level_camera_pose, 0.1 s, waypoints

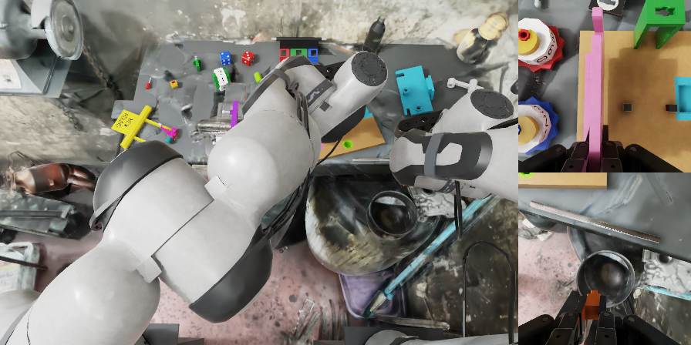R 385 848 339, 1 100 1, 96 -1 28, 17. L 172 849 505, -6 96 26, 96 -1 28, 9. Camera 922, 1 92 39, 100 -1 0
R596712335501600501596499528017 L543712376494596526596499528009

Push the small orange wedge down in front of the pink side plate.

R596712335501600501596499527000 L542714376493597524596500529000
